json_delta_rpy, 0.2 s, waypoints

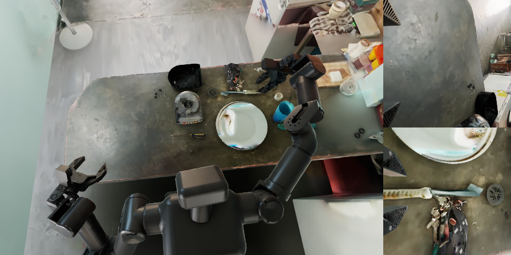R 576 -385 79, 4 40 -91, 100 -8 0, 45. L 267 441 137, 74 -32 -59, -38 -93 2, 103. Camera 52 13 1136, 30 -2 -95, -10 -99 -2

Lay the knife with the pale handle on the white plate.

{"right": {"position": {"x": 5.9, "y": 7.1, "z": -47.1}, "rotation": {"roll": -8.0, "pitch": 0.7, "yaw": 0.6}, "grip": 0.43}}
